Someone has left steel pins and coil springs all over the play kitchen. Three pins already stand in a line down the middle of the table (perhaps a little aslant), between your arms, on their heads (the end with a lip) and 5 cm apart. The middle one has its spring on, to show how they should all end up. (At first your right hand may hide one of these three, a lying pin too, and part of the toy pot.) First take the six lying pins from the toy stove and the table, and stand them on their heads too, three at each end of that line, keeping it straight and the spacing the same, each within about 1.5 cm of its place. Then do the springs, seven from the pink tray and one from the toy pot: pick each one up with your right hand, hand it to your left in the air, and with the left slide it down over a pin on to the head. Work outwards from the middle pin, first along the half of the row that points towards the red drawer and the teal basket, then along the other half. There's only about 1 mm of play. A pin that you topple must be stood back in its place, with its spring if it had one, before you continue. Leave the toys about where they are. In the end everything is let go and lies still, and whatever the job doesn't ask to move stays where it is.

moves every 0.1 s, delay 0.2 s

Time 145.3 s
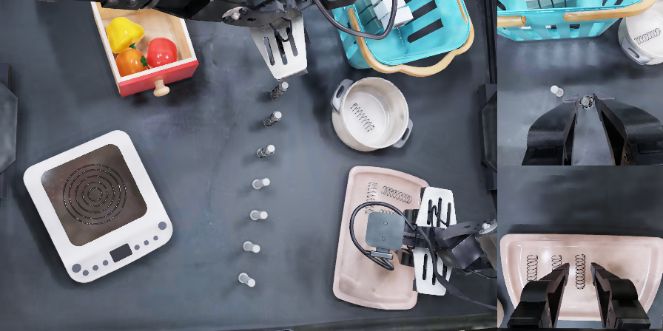C576 R601676240501600500485500401015 L552654313560579516528499404013

R500500500500500500486
R501500501500500500486
R500499500500501500486
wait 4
L499503500500500501490
L499506500500500502490
L499506500
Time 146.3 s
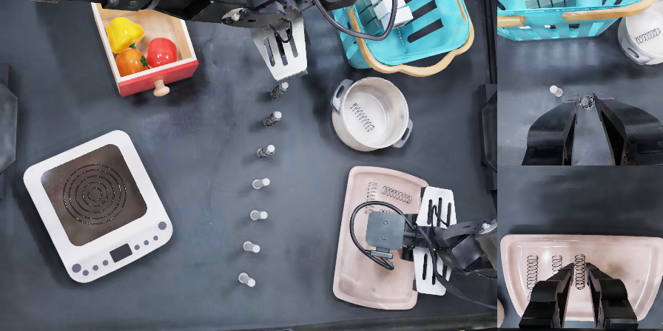C576 R601676240501600500484500401014 L552654312559579516528499404013

L499506499
L499504499
hold
hold
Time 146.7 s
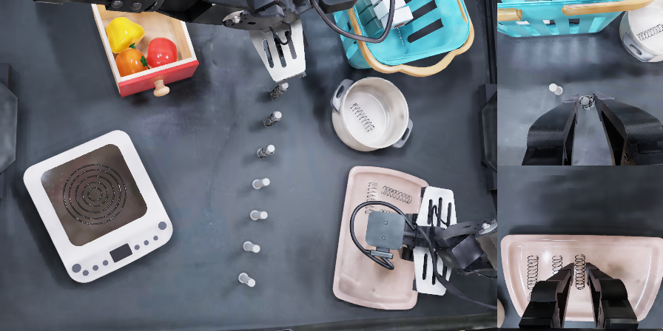C576 R601676240501600500484500401014 L551656312558580516528499404013

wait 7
L500504501
L500508501
L500514500
L500517500
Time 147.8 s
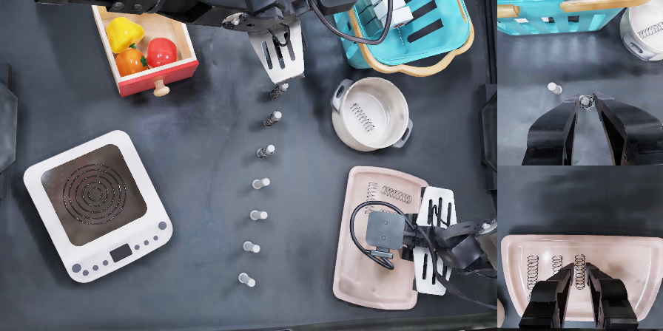C576 R601676240501600500484500401014 L551658312558580516528499404013

L500519501
L500520500
L501517500
L500515500
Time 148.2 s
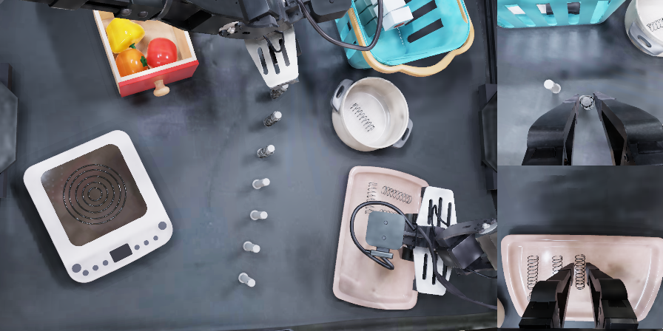C576 R601676240501600500484500401014 L551664312558580516528499404013

L501509500
L500506500
R499495499497498504490 L500502501500500499515
R500490500496496507490 L500501500500500499515
